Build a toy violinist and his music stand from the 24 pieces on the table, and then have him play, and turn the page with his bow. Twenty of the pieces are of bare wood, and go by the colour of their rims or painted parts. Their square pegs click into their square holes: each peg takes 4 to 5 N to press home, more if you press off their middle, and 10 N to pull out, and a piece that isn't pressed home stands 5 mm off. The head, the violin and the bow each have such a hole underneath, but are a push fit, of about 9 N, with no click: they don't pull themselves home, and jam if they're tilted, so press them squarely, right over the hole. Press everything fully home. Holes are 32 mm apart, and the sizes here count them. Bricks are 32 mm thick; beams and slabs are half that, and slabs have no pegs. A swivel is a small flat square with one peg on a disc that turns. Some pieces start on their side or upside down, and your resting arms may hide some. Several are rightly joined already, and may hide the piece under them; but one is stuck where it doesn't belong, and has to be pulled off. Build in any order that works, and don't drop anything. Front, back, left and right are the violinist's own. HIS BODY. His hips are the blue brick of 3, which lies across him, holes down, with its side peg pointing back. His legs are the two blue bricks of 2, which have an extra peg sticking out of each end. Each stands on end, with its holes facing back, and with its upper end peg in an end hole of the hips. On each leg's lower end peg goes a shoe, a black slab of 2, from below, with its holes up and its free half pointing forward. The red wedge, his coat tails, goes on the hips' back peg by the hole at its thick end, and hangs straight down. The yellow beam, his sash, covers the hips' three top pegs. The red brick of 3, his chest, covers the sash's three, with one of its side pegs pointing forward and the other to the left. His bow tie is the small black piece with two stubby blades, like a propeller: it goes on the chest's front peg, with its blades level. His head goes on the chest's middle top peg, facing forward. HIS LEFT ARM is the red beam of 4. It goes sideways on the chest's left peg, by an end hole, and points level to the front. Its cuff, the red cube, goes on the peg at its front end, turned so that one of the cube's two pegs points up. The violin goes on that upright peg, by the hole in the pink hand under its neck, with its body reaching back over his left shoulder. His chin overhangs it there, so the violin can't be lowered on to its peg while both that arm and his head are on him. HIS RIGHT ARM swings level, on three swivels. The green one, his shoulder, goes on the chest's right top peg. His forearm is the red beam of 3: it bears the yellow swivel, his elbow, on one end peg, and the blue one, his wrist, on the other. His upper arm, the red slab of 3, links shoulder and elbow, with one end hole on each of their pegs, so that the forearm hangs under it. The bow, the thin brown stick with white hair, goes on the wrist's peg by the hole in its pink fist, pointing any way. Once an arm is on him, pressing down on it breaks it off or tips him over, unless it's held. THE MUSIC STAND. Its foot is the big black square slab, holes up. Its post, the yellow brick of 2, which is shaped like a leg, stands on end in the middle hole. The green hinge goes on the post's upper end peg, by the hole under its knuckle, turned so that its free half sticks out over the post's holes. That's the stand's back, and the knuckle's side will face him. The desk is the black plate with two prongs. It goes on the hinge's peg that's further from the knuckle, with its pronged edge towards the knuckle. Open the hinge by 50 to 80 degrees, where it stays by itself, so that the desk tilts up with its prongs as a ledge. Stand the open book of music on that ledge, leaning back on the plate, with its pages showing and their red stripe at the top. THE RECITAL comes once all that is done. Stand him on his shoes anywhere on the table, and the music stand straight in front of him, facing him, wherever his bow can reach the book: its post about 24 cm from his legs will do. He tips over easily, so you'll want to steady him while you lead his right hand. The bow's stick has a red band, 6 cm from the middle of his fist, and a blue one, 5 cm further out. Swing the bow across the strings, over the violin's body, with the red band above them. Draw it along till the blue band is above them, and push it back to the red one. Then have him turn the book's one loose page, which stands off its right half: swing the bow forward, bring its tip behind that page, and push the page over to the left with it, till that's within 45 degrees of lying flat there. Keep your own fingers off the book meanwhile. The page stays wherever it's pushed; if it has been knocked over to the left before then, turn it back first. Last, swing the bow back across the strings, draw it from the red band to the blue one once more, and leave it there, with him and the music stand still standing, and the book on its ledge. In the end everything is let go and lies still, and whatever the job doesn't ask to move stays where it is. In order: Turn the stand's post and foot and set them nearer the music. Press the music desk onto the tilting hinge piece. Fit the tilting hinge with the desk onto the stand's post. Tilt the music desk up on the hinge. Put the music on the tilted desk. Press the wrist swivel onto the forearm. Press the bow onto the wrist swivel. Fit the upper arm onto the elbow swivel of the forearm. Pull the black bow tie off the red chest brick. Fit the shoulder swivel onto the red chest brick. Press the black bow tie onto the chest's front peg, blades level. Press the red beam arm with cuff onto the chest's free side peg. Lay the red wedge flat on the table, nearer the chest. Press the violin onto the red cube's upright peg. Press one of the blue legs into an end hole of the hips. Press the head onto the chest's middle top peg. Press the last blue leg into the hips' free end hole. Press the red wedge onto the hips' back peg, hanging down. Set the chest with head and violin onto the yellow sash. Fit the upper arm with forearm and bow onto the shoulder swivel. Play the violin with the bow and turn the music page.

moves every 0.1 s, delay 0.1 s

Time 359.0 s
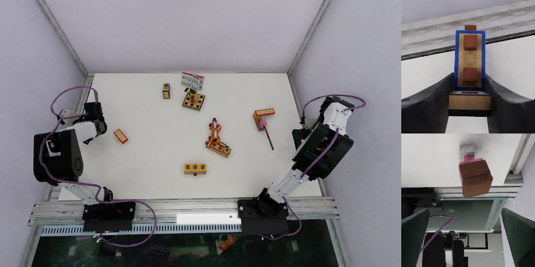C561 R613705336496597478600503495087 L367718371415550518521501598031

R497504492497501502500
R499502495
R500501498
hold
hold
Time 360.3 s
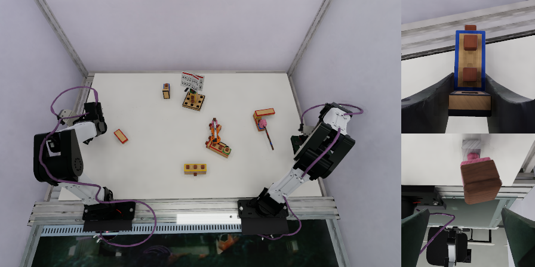C561 R612711331491596473599508492087 L367718371415550518521501598031

R503511503
R502511502
R502508502
R503508502
R502508502
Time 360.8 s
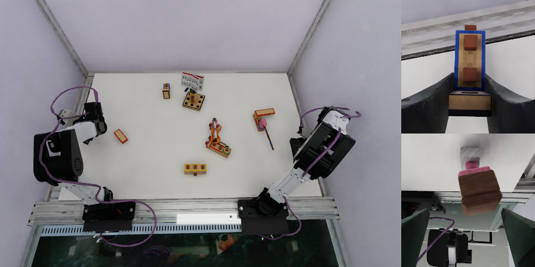C561 R612714330491596473599508492087 L367718371415550518521501598031

R502510501
R502510501
R502508502
R502505502
R503502503
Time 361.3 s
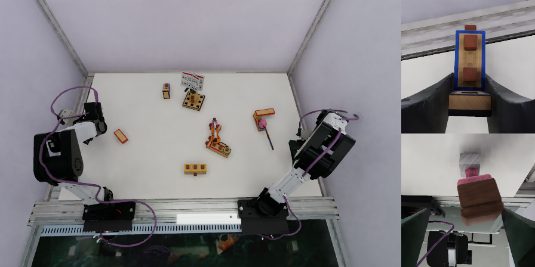C561 R612717330490596473599508492087 L367718371415550518521501598031

R502501503
R502500503
R502500503
R502500502
R501500502
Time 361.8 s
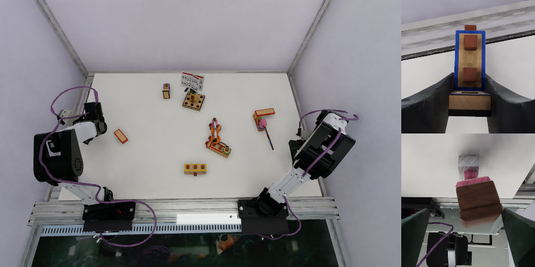C561 R612718330491596474599507492087 L367718371415550518521501598031

hold
hold
hold
R500499501500500500460
R501499501500500500460
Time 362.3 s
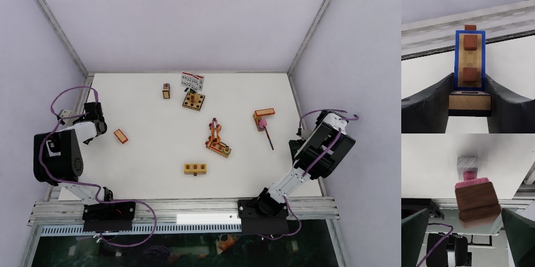C561 R612718330491596474599507492082 L367718371415550518521501598031

R501499501500500500460
R500499501500500500460
R499494502500500500460
R498489502500499500460
R496483502500499500460
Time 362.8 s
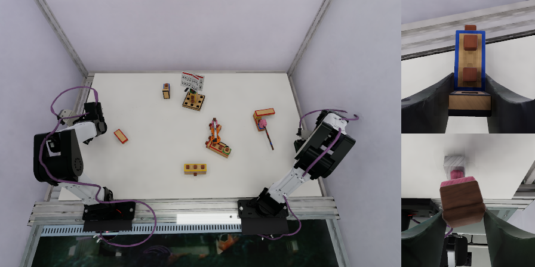C561 R612718330492596474599507492043 L367718371415550518521501598031

R494477501500500501460
R491473500
R487470500
R488475500
R489479500
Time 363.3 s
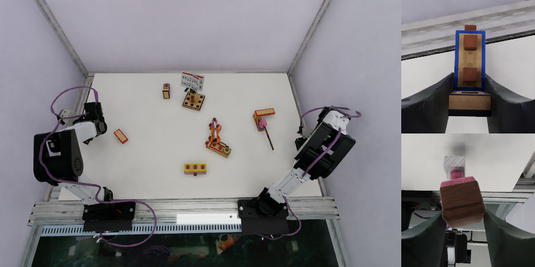C561 R612713330491596473599508493043 L367718371415550518521501598031

R492485500
R494488501
R495489502
R495490502502501499490
R496491502
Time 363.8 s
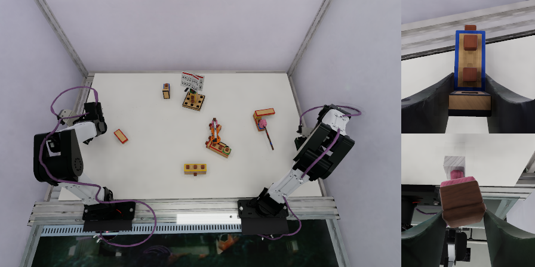C561 R610711330491596472599508493043 L367718371415550518521501598031

R497493502
R498497501
hold
hold
hold
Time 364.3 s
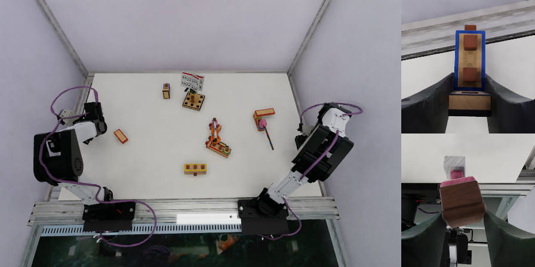C561 R610708330492596474599507493043 L367718371415550518521501598031

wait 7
R490492502500495500490
R480483503500490500490
R470479505501483500490
R464476504502478500490
R463480501502476501490
R463485499500474502490
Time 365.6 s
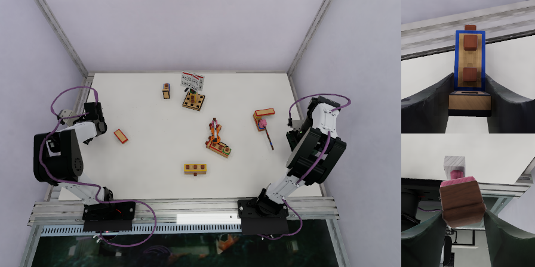C561 R601703335498597476599505510043 L367718371415550518521501598031

R466490499499474502490
R468491500499473502490
R470492501500473502490
R471492501500473502490
R472492501500473502490
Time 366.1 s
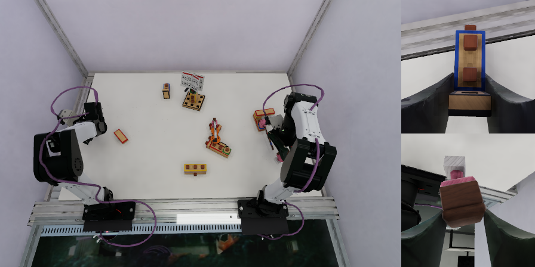C561 R587699337505598479590505543043 L367718371415550518521501598031

R473493501500473501490
R474494502500473501490
R474494502500472501490
R475495503499472501490
R476494503499472501490
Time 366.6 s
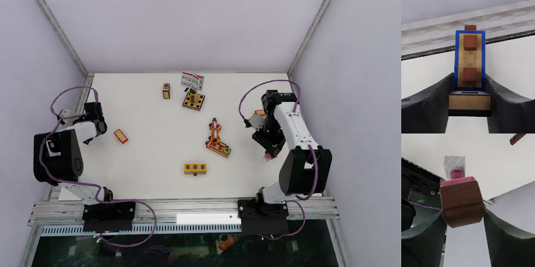C561 R575696340510598484570504571043 L367718371415550518521501598031

R476494505500472501490
R476493507501472501490
R476492509502472501490
R475490511503472501490
R475489513503472501490
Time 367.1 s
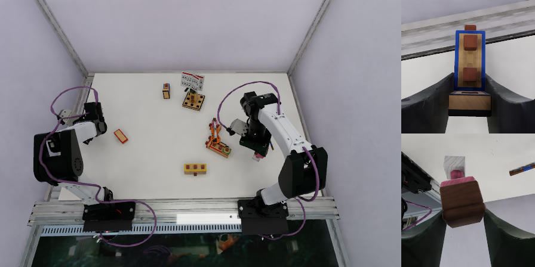C561 R564695341514598487541506591043 L367718371415550518521501598031

R474489514504472501490
R475490514503472501490
R475491515503472500490
R474492516503471500490
R474493518503471499490
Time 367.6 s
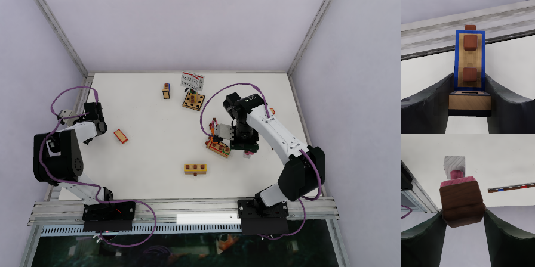C561 R553692344514599495508504600043 L367718371415550518521501598031

R474495519503471498490
R474495521504471498490
R473495523504471498490
R472495524505470498490
R472496526506470498490
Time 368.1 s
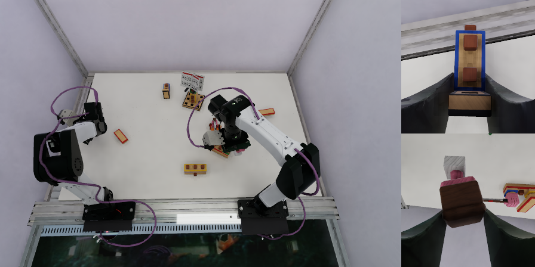C561 R542691347515599501474503596043 L367718371415550518521501598031

R472498525506470498490
R473498526506470498490
R473499527507470497490
R474501527507469497490
R474502527507469496490
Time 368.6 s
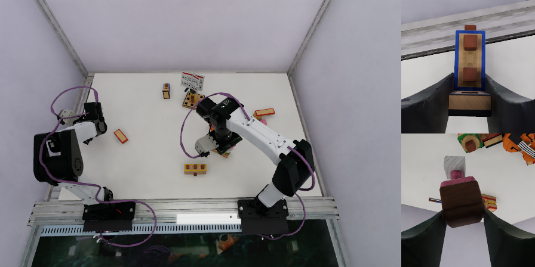C561 R533691351514599508442502582043 L367718371415550518521501598031

R477506526507470496490
R479509525507471495490
R484514522507476496490
R490518517505482496490
R493519514504487496490
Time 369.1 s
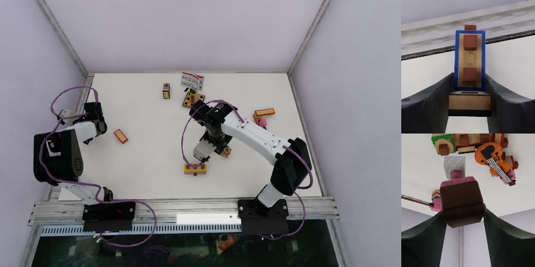C561 R526694356512598517420500560043 L367718371415550518521501598032

R494515514505490497490
R495511512504492497490
R497511511504495498490
R498511510503496498490
R499512508503497498490
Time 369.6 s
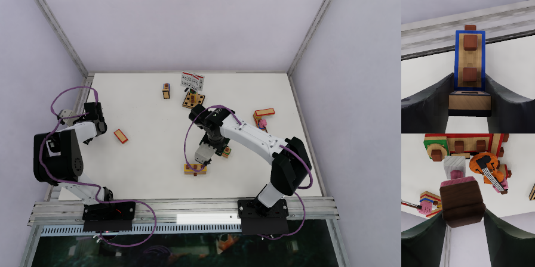C561 R525698357512597519415500552043 L367718371415550518521501598032

R499511508503498498490
R499511508503498498490
R499508508503499498490
R500507508503499497490
R500505507502499497490
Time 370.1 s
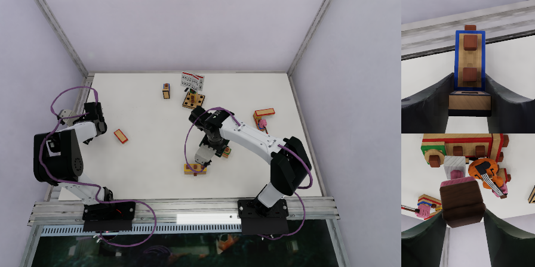C561 R524701357512597519414500552043 L367718371415550518521501598032

R501504507502499497490
R501504506502499498490
R501503507503499498490
R501503506502499498490
R501503504
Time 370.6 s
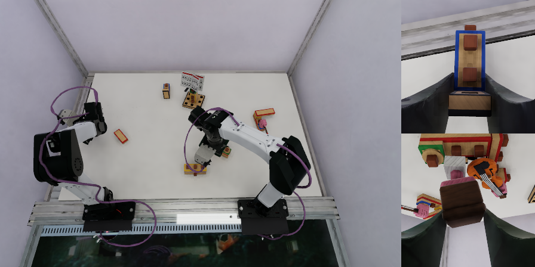C561 R524702358512597520414500551043 L367718371415550518521501598032

R501502502
hold
hold
hold
hold
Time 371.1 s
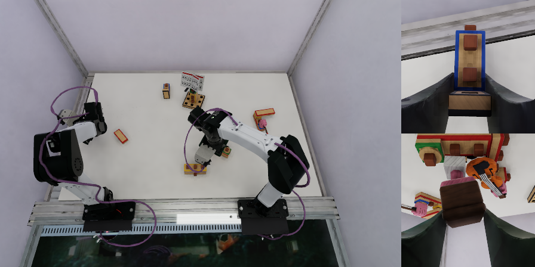C561 R524702359514597521414501551043 L367718371415550518521501598032

R501501500
R502503500
R502506500
R501508500
R500505501
R499503502
R499501502
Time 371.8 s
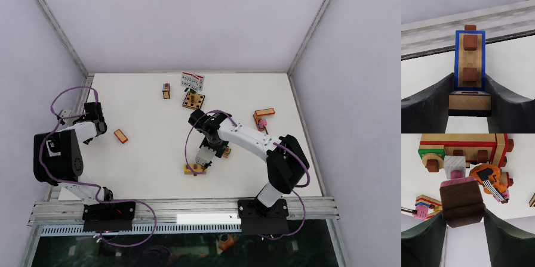C561 R525705359514597521413502550043 L367718371415550518521501598032

R499501502
R500501501
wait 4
R501502500
R501503500
R501503500
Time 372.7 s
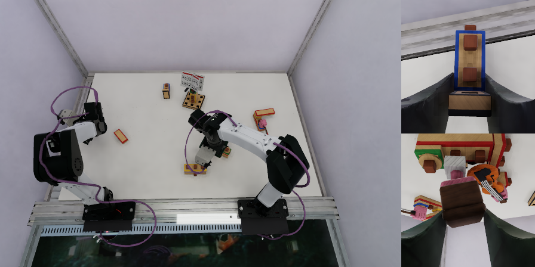C561 R525705359514597521413501550043 L367718371415550518521501598032

hold
R499501501
R499502500
R500502500
R500503500
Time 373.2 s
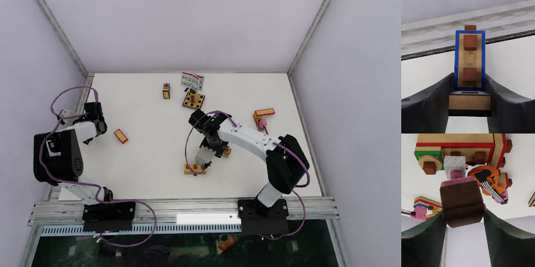C561 R525706359514597522413501550043 L367718371415550518521501598032

R500503500
R500504500
R500504500
R500504500
R499504500
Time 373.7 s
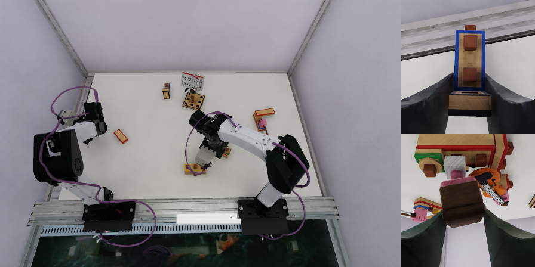C561 R525707359514597521414501550043 L367718371415550518521501598032

R499504500
R499504500
R499503500
R499502500
hold
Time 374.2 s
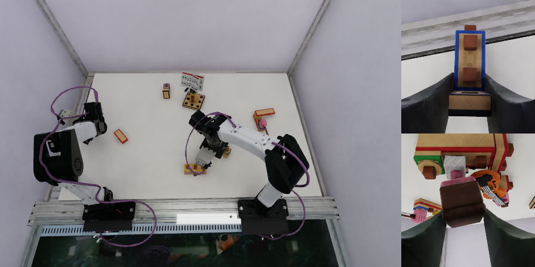C561 R525708359514597522414501550043 L367718371415550518521501598032

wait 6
R499502499501500500490
R498504499501499499490
R498509495499499499490
R499513492496499499490
R500518489494500499490
R501522485491500499490
